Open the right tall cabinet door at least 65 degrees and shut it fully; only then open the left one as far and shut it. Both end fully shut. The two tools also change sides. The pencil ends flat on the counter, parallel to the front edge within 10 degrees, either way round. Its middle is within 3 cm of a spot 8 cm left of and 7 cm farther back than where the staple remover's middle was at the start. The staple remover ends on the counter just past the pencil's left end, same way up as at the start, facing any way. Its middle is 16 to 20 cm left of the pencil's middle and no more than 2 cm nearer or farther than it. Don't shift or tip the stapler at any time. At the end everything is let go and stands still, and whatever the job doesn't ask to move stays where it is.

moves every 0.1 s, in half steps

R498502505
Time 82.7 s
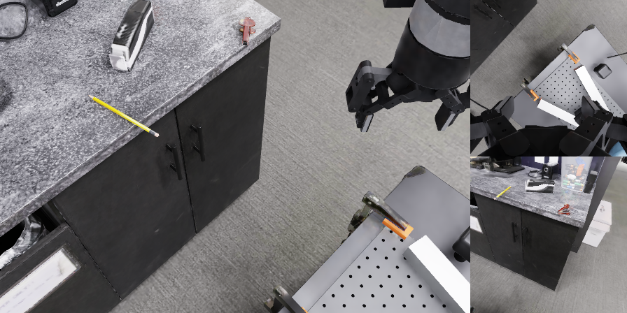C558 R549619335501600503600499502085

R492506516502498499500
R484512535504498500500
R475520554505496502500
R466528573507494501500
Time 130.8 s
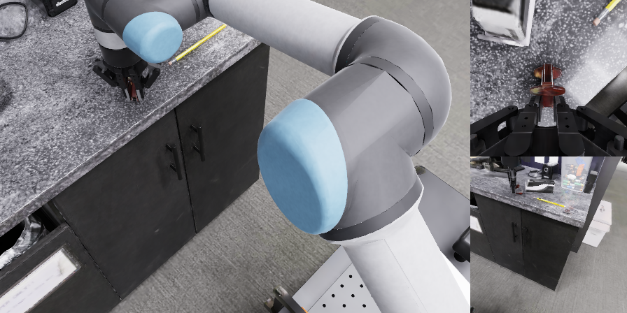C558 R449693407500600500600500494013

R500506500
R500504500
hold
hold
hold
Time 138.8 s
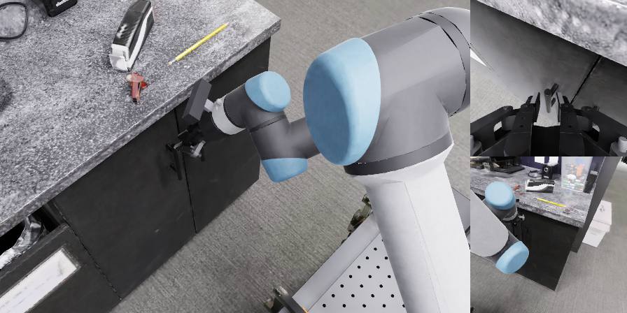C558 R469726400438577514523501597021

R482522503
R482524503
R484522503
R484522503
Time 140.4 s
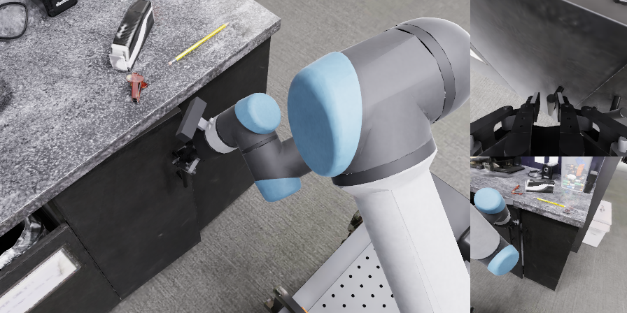C558 R468733394443580518530500596022

R512494478498508496500
R516494471498510494500
R510492483498508496500
R507492482500508496500
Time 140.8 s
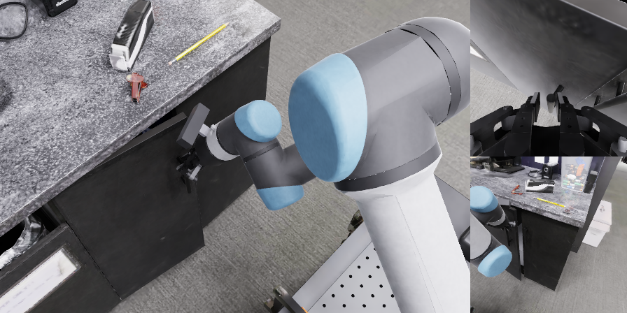C558 R471733390446582519534501594022

R509492479500508496500
R514494470500510494500
R513492473497510493500
R512494471498512494500
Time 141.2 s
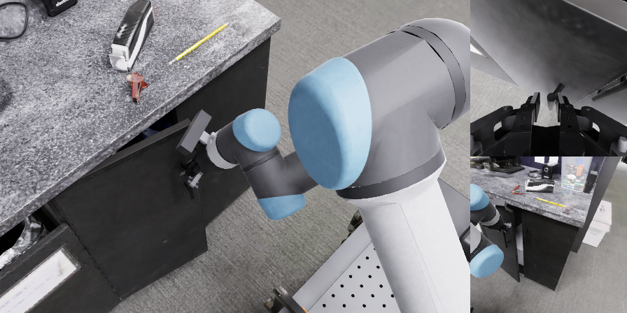C558 R473733385451585521540500591022

R509492470498512496500
R510494468499512498500
R509492470499512498500
R507492480499508498500
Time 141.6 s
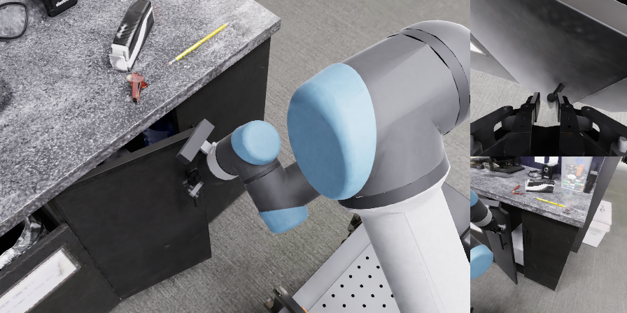C558 R476733380455586524547501588022

R504492479499510498500
R505494476500510500500
R507494469500514500500
R508494468502514499500
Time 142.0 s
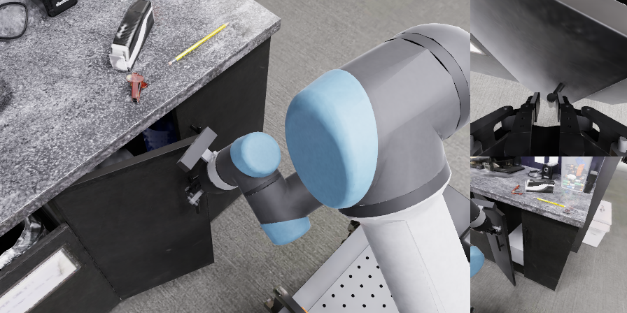C558 R477733376457586526553501585022

R504492479502510499500
R503492477502508499500
R501492478501510502500
R504494468500514500500
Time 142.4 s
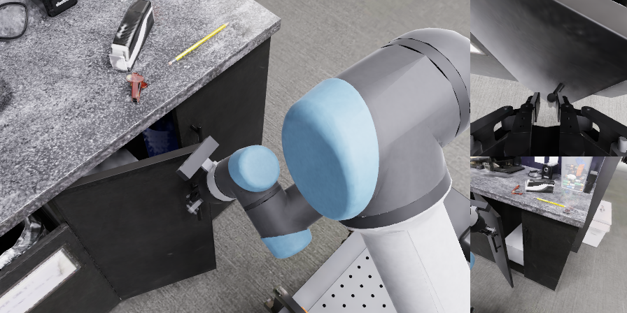C558 R478733371460587529559500581022

R505494470500514500500
R501494478500508500500
R501494478501508502500
R501494476501510502500
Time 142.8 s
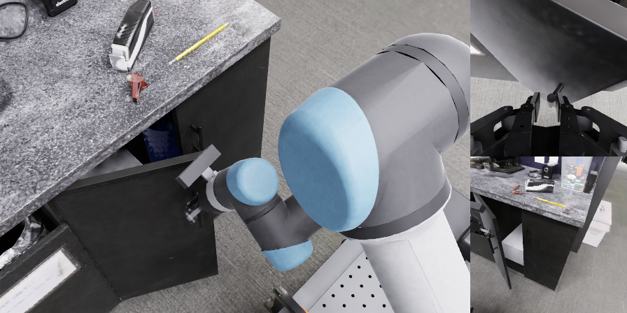C558 R479733366462587532564500577022

R503494466500514500500
R502494469500514500500
R500494478500510500500
R500494478500510500500
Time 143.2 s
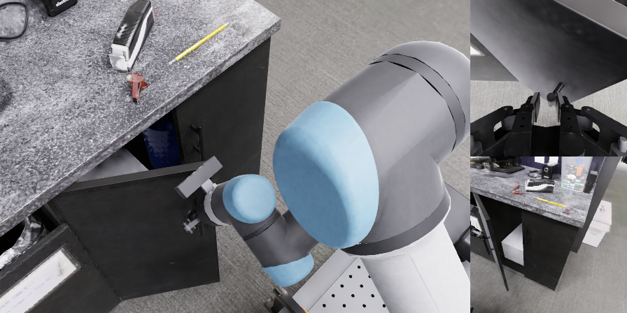C558 R479733361465587534570500572022

R498494475500510500500
R499492468500512500500
R498492468500512500500
R498492479502510499500
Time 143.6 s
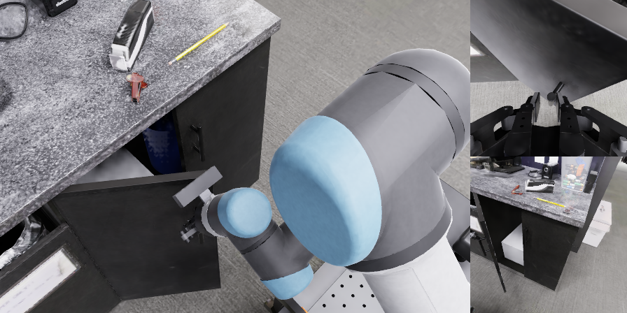C558 R480733357467587536574500567022

R497494477502510499500
R496494476500510500500
R495496467500514500500
R495494467500514500500
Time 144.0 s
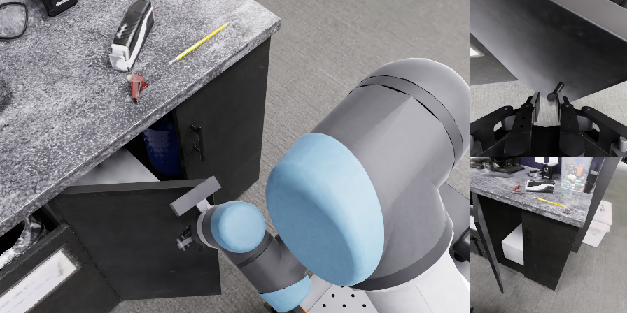C558 R479733352471588538579500561022

R497494477501510502500
R496496476501508502500
R494496474501510502500
R492498466500514500500
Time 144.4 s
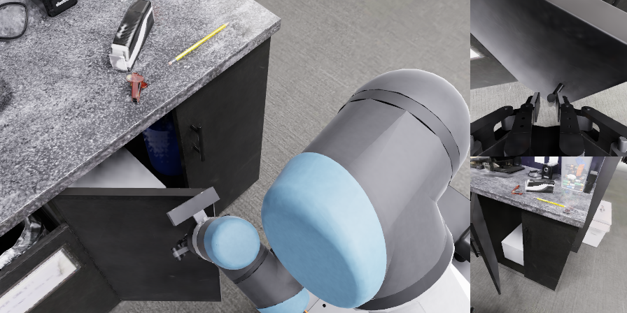C558 R479732347473587540583500556022

R495498467500514500500
R495496478500508500500
R493494479501508502500
R492494475501510502500
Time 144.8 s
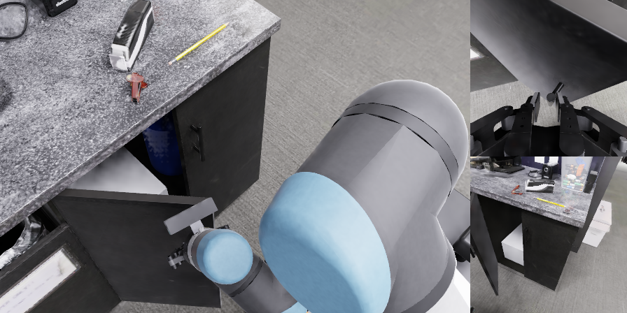C558 R478733342476587542587500550022

R491494467503514501500
R491496467503514501500
R491494480501510502500
R490494480501510502500
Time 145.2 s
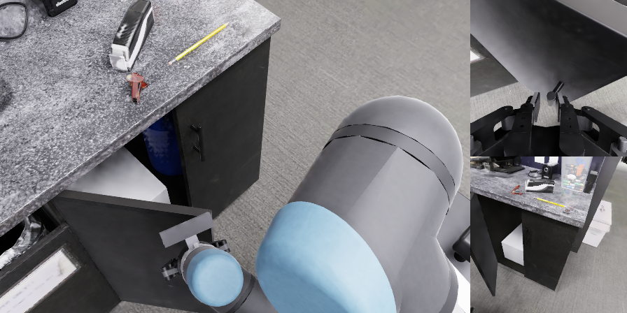C558 R477733337479587544590500544022

R489494479501510502500
R485496469503512501500
R486496471503512501500
R489496479502510499500
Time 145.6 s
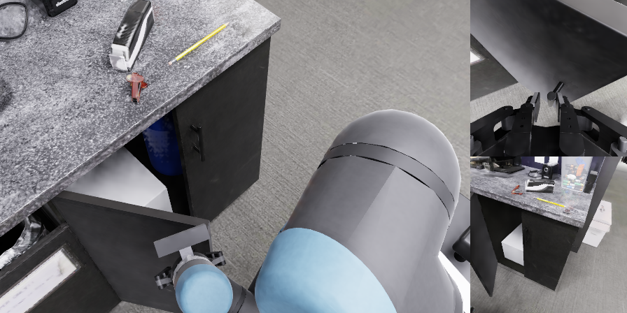C558 R475733332482587547593500537022

R489496483501510502500
R488494481501508502500
R485494480501510502500
R487494479500508500500
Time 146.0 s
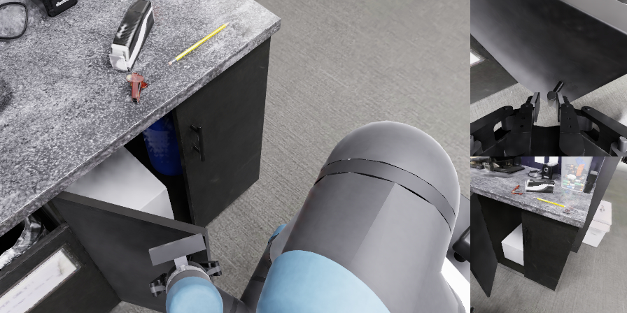C558 R474733329484587548595500532022

R487494484501508502500
R489494485501506502500
R489494489503506501500
R492496490503506501500
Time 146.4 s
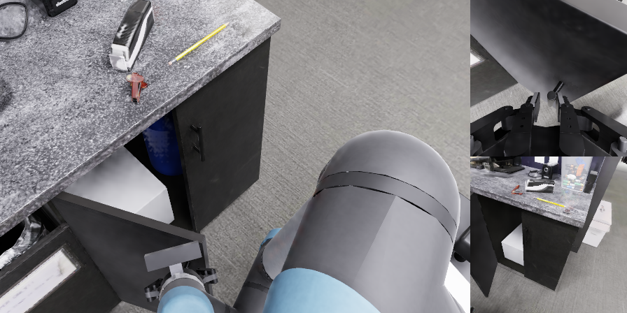C558 R472732326487586549596500527022

R490494491
R492496490501504502500
R492496490500504500500
R492496490
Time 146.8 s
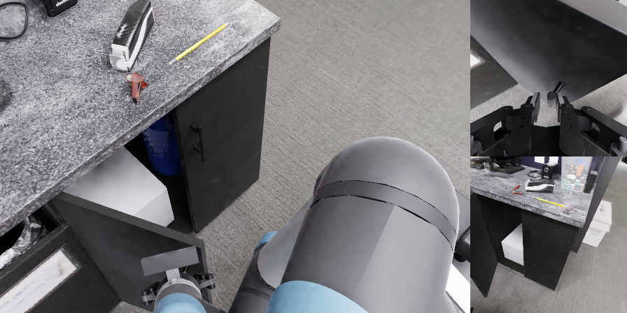C558 R472733324488586549597500525022

R492496492500504500500
R493496494
R493494494501504502500
R491494495
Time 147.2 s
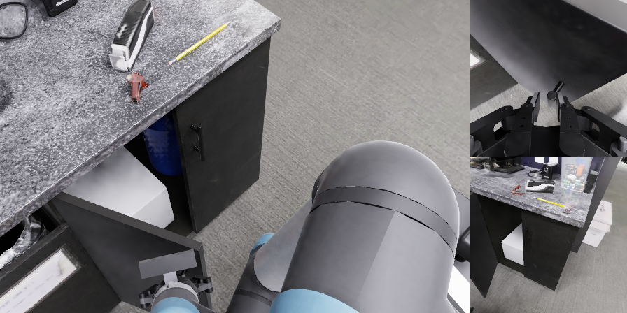C558 R471733323489586550597500523022

R491494495
R492494497500502500500
R494496496
R494496496501504502500
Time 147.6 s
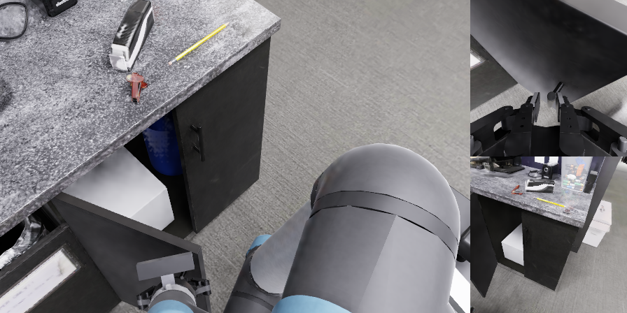C558 R470733322490586550598499521022

R494494496
R494494496
R494496496500502500500
R494496496
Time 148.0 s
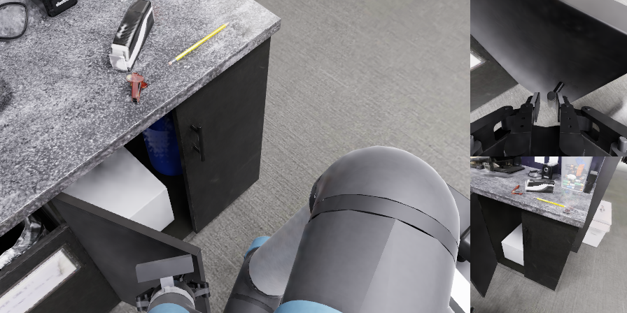C558 R470733322490586550598500520022

R494496496500504500500
R494494496
R495494498
R496494500
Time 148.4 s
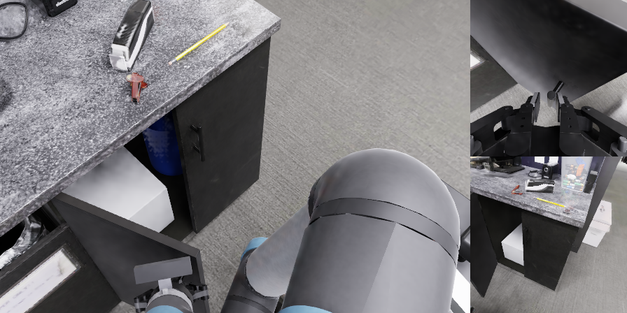C558 R470733321491586550598500519022

R496494502
R496494502
R496494502
R498496501
hold
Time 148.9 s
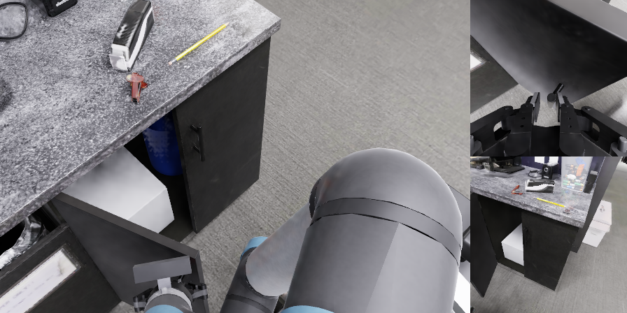C558 R469732321491586550598500519022

hold
hold
R500496504500500500512
R500494511500498500512
R502488521500496500512
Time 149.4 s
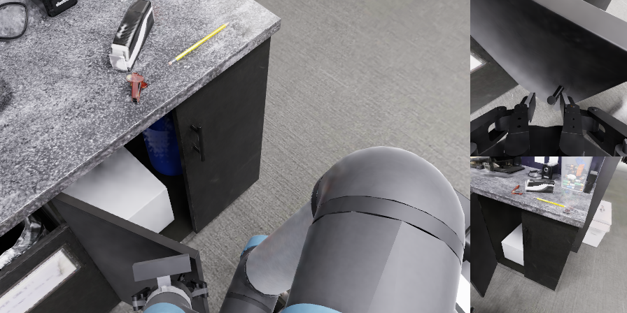C558 R469731322490586550598500519033

R505486526
R504490520
R510496520
R516502522
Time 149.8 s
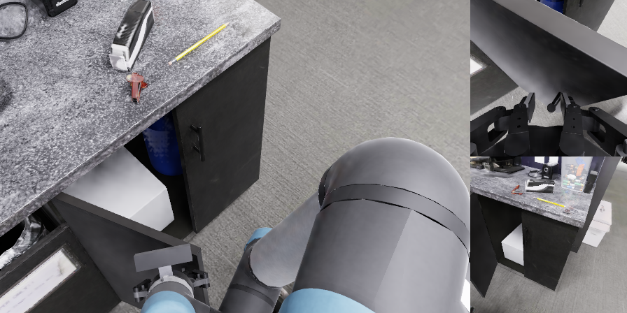C558 R469729325489586550598500520034

R519502531
R513502521
R513504521
R514504522
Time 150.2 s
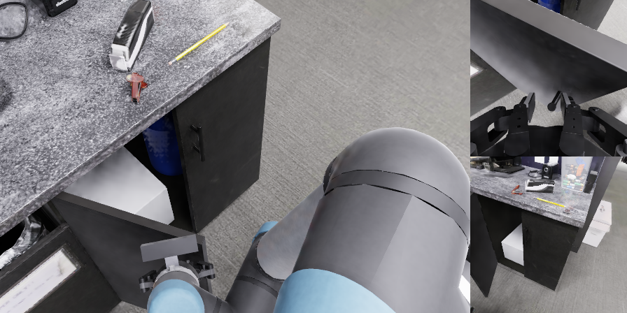C558 R472729329489586550598500520034

R518504532
R518504532
R513504521
R513504521
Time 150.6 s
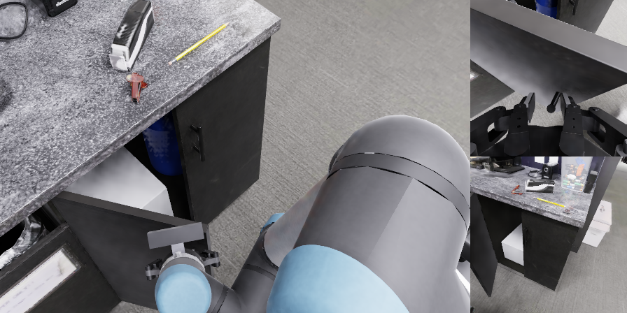C558 R474729335489586550598500520034

R514506522
R515506531
R515506531
R513506527
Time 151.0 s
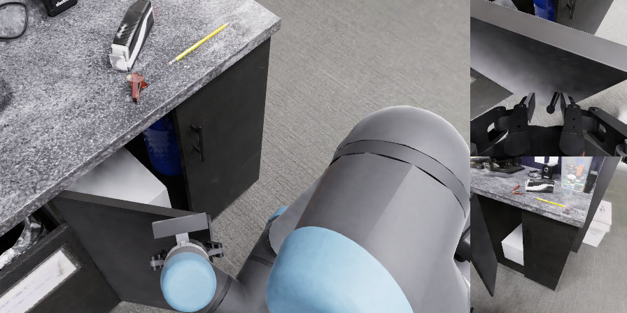C558 R475729339489586550598500520034

R513506527
R512506528
R511508532
R512508534
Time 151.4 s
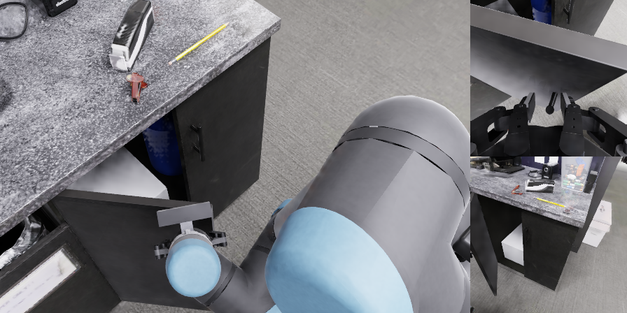C558 R477729345489586550598500520034

R510508528
R510506528
R508506529500498500500
R508506534
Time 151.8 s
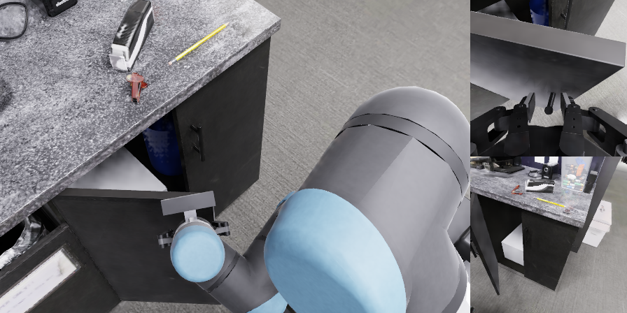C558 R478729350489586550598500521034

R508508534
R508508529
R506508530
R504506531502500499500
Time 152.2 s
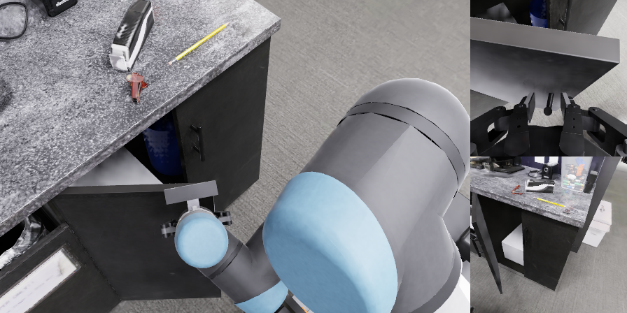C558 R479729356488585551598500521034

R503506533
R505506533
R505508528
R504508531
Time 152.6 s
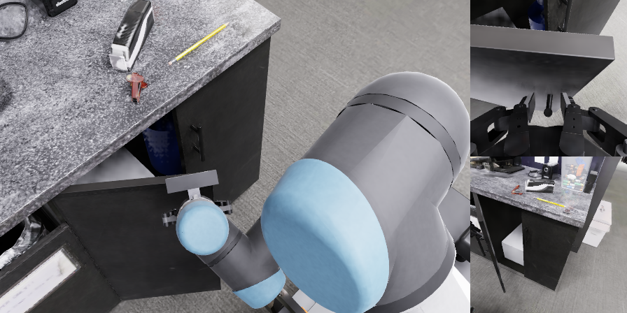C558 R479729361488585552598500521034

R504508531
R501506534500498500500
R502508532
R502508530
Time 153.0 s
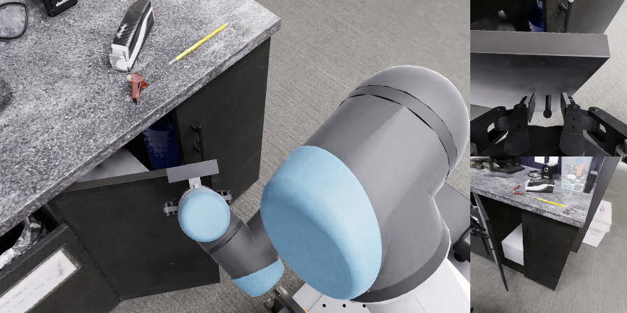C558 R479729367488585552597501522034

R502508530
R500508530502500499500
R501508532
R501508532
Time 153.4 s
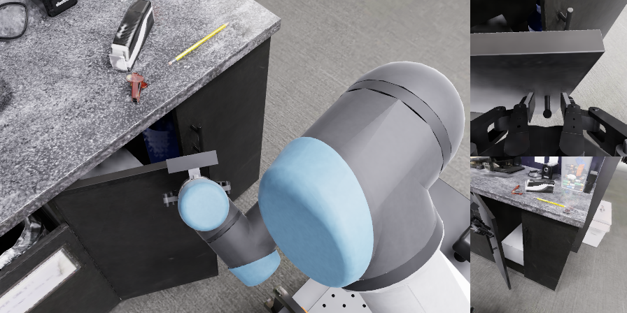C558 R478729372487584553597500523034

R501508528
R499508529
R497508529500498500500
R497508534
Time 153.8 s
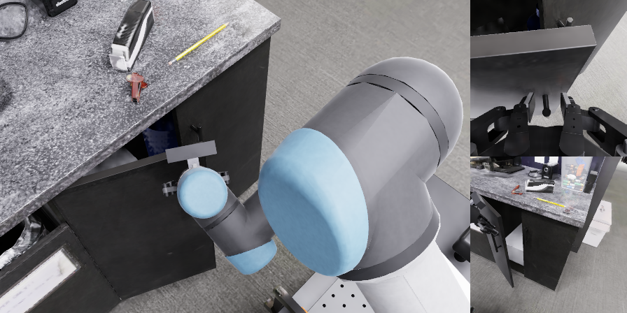C558 R477728378487584553597501523034

R496510532
R496510528
R496510528502500499500
R495508528
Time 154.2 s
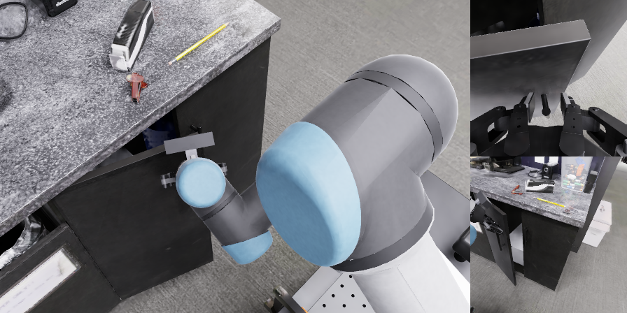C558 R476729383486583554597501524034

R494508533
R493508531500498500500
R495510528
R494510526502498499500
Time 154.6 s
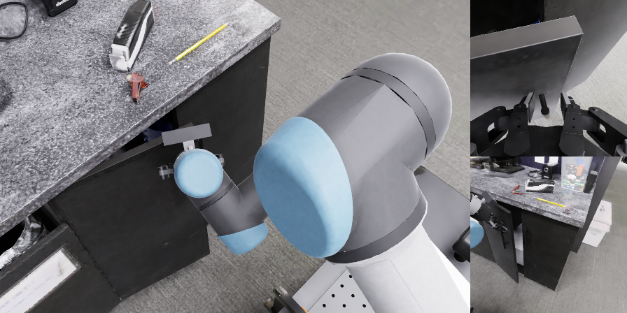C558 R474729388485582555597501525034

R492508527504500498500
R491508530504500500500
R489508531504500500500
R492508523
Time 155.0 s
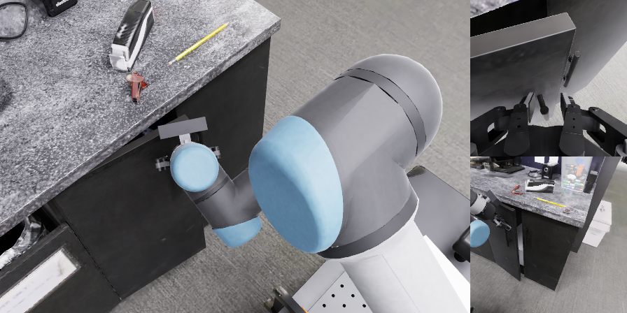C558 R472729393485580557597500525034

R492508523502500499500
R492508523503500501500
R488510529504500500500
R491510521
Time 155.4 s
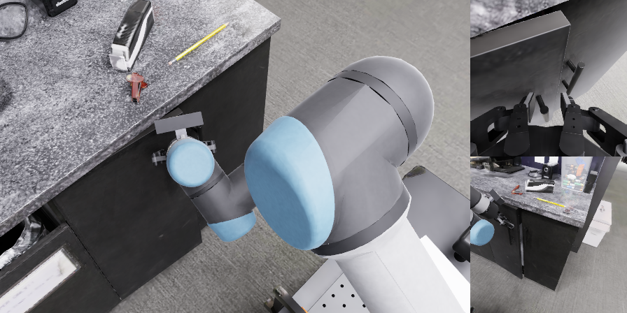C558 R469728398484579559597500525034

R490508522504500498500
R490508522504498500500
R491508519
R493510514
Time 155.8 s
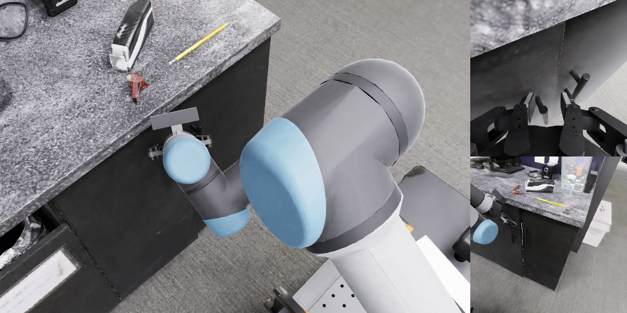C558 R467728401483577562597500526034

R492510512500500500500
R488510507
R489510500
R489510494
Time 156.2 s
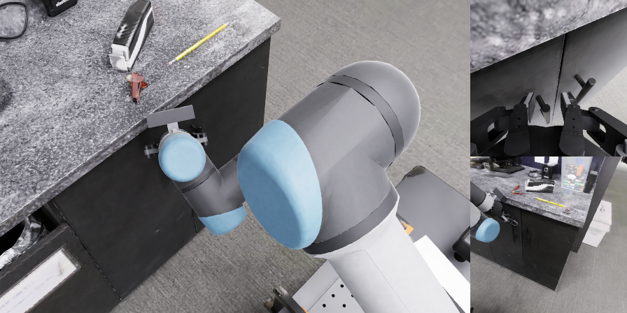C558 R465728402483577562597500526034

R491510493
R491510493
R493510494
R496510495
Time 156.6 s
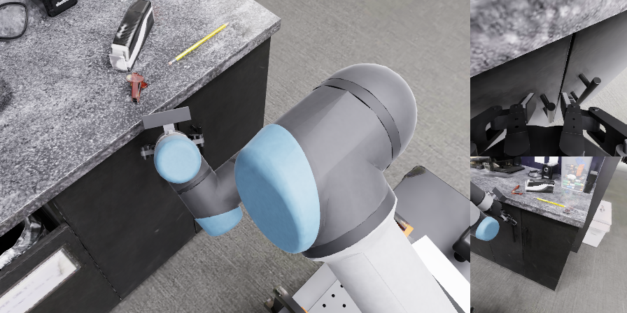C558 R463728402483577562597500526034

R498508496
R502498490
R506490484
R515462470
R521444461497498499500
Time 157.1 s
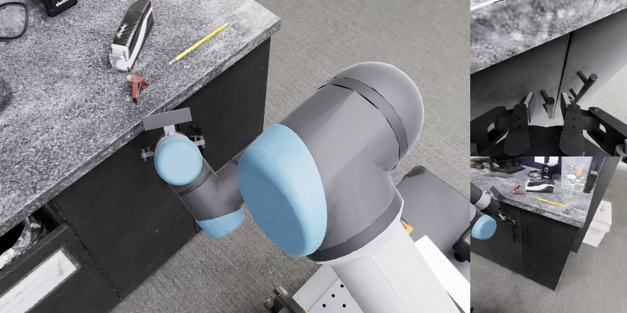C558 R465725398483577562597500526034

R523414458487492495500
R523402462477486492500
R517390473470482491500
R512392482469482489500
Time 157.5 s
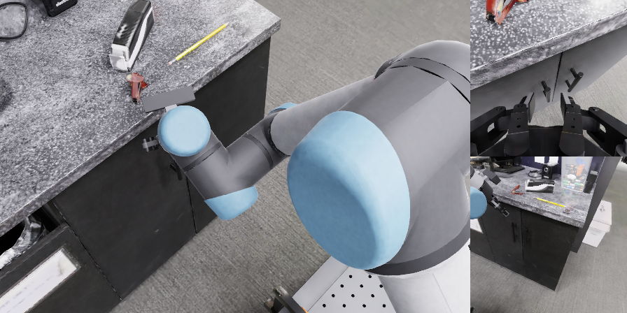C558 R468708392482585549594500534034

R504396494469482487500
R502398499468484485500
R499400503468484485500
R499398503468484485500
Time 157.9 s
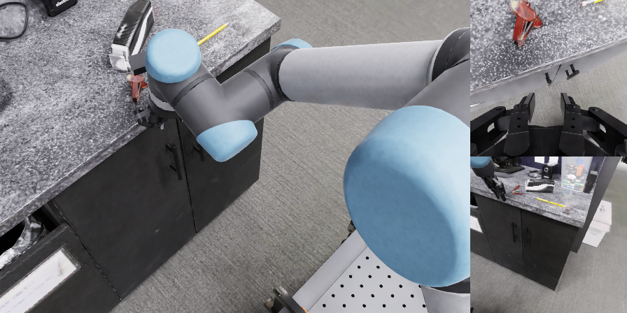C558 R468690391487595529590499544034

R499414503473486487500
R500432504478488490500
R502464504490494496500
R502482504
